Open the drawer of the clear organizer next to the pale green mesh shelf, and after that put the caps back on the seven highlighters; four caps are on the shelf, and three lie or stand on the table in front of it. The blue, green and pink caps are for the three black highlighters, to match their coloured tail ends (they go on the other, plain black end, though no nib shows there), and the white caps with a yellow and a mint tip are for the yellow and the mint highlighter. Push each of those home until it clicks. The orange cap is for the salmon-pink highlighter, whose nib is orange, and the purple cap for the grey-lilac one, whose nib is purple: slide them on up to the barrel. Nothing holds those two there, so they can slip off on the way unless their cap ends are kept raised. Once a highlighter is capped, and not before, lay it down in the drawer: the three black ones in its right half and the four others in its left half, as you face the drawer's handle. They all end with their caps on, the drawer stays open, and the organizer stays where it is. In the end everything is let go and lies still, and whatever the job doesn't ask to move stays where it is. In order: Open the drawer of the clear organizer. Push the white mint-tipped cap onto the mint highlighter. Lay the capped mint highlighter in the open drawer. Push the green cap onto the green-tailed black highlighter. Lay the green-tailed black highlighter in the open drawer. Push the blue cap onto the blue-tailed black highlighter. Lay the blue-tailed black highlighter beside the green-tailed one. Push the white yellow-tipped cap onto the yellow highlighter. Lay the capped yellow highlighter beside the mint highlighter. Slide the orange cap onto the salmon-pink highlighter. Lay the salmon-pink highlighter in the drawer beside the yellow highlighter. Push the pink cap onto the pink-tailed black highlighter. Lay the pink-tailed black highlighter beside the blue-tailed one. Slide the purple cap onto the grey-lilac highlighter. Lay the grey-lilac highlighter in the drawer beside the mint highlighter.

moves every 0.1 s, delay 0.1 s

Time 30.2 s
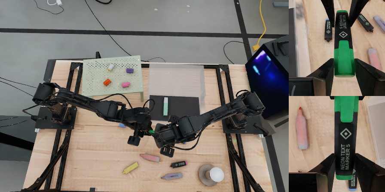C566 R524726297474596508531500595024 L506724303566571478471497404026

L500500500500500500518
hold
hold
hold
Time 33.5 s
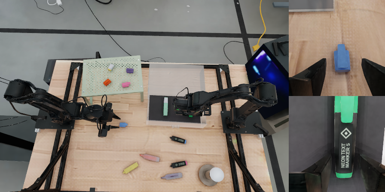C566 R563752337507598517600494493033 L464750322579561493493498400044

R496448488499470498500 L509517499500498500495
R493439481499464497500 L507513500500499500495
R485453461500461497500 L504507501500500500460
R479473446500460498500 L501502500500500500460
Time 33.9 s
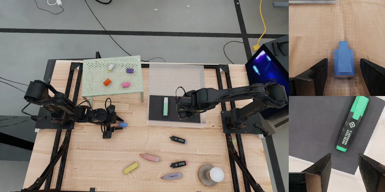C566 R561735333503598518596492529033 L467756321579561495495499400041

R475494436501460498500 L500500500500500500472
R475505435501461498500 L500500500500500501476
R479519443501464497500 L502486499500502502476
R481526452501468498500 L504472497500504503476
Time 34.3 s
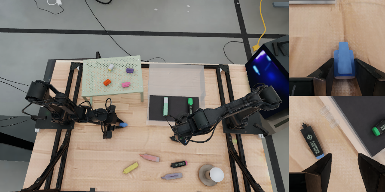C566 R553729309496598519565488575033 L468756321579561495495498400025

R489527472501476499500 L509456492500507504490
R495525487500483500500 L513446489501510505490
R499515497500492499500 L518440487501510506490
R499505499 L518441487501510506490
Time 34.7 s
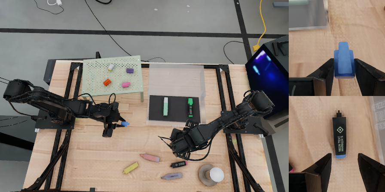C566 R548740296491598517533487593033 L472738318574566487485498401025

L517447487501509505490
L515455488501508504490
L511468491501506503490
L508477494501504502490
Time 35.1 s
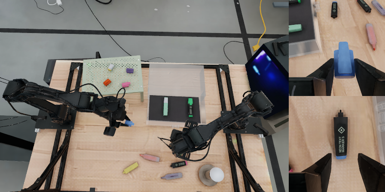C566 R548741296492598517532486594033 L479719314568570480474498403025

L504489497
L501497499
hold
hold
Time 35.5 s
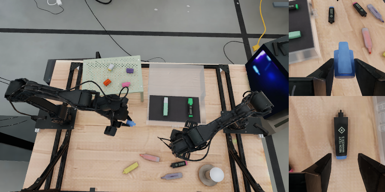C566 R548741296492598517532487594033 L481714312566572478471498404025

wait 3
R501514502
R502527504500499500500
R502531505
R501528503
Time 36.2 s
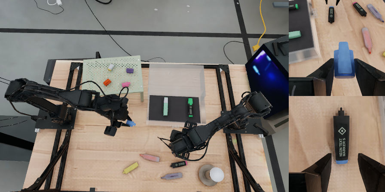C566 R549747297492598517532487594033 L481714312566572478471498404025

R501522502
R501517501
R500508501500499501467
R500503501501499500467
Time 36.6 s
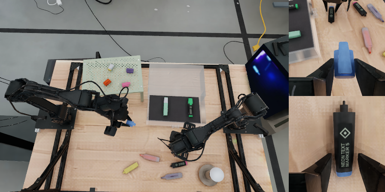C566 R549756298492598517532487594028 L481714312566572478471498404025

R500500500501500500477
R500499500500500500477
R500499500500500500477
hold
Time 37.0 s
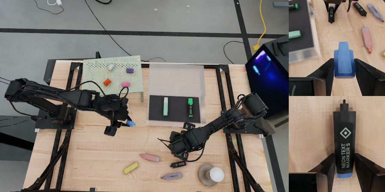C566 R549756298491598517531486594024 L481714312566572478471498404025

hold
R492481500500500502490
R486463499501500504490
R469448498502501506490 L512506496
R458445498502501507490 L525512492
R456451497502501507490 L531515490
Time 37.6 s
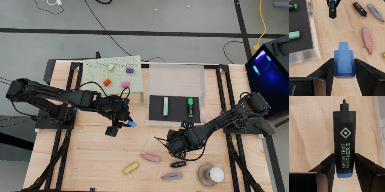C566 R541741297486597519533487594024 L484715311566572478470498404025

R462461498502500505490 L530515490
R472474498501500503490 L524511492
R479482499501500502490 L517509493
R490492500 L508504497
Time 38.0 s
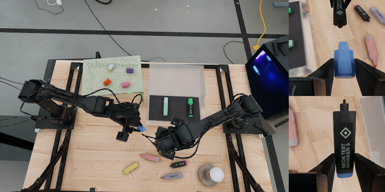C566 R526727297480596521534487593024 L494721307566572478470498405025

R497497500 L503501499
hold
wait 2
L506502498
L512503495501500499490
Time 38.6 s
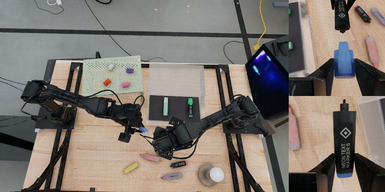C566 R525726297479595521534487593024 L496722307566572478470498405025

L516503494
L517503495
L517502495
L517502495
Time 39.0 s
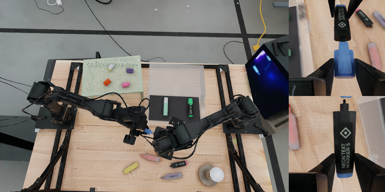C566 R525726297480596521534486593024 L502723304567572479470500404025

L516502495
L516503495
L514503496
R499499499 L513503496
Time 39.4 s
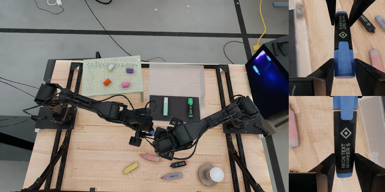C566 R526727296482596521533486593024 L508724303566572479471499404025

R497498500 L508501497
R496497501 L504499499
R494496502500501503490 L496498501
R494496502500501503490 L490496503
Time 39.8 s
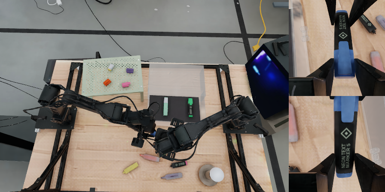C566 R528727296484597520533486593024 L509725302565573479471499404025

R494496502500501503490 L490497504
R497498502 L492497503
R499498500 L496498501
L498500501
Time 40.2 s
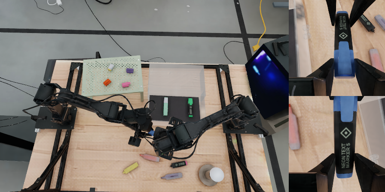C566 R525726296479596521534487593024 L506724303567572479471499404025

hold
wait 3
L499500500500500501522
L499501500500500501522
L500501500500500500518
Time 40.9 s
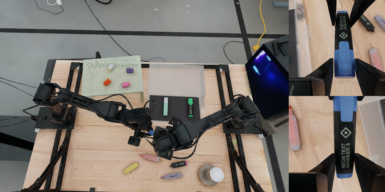C566 R525726297479595521534487593024 L506724303566572479471499404034

hold
hold
hold
hold
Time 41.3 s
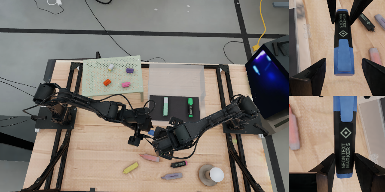C566 R525726297480596521534487593024 L506724303566572479471499404045

L487495510500492499500
L473491520499485498500
R510497513500509500490 L462488539499476495500
R520493526499518499490 L458487552499471494500
R532489540498529497490 L458488558500468494500
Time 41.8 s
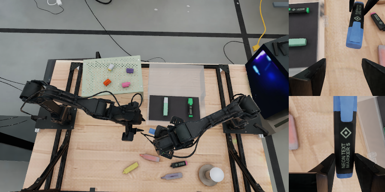C566 R527725299481596522541487590024 L495720314573569495494500400045

R539486549497535496490 L459489559500468494500
R539498552496537496490 L460490561501469494500
R536510551496537497490 L460490561502469494500
R524527541496534498490 L461490562503469495500
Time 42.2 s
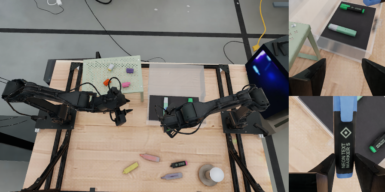C566 R541722318497597524577487562024 L479715338573562529537500407045

R515537533496532499490 L461491562503469495500
R506541524498528500490 L461491562504469495500
R503542518499526500490 L461491562504469495500
R501537514500522500490 L464491557504471496500
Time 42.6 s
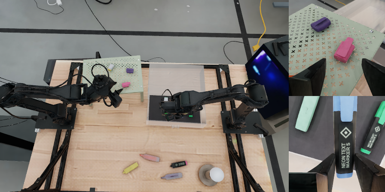C566 R546736331508598519596488524024 L464711362557555561572501431045

R501533513500519500490 L467493551504474497500
R500526510500516500490 L476494538503481498500
R501523509500514500490 L482496528502486499500
R501517507500511500490 L492498513501493499500
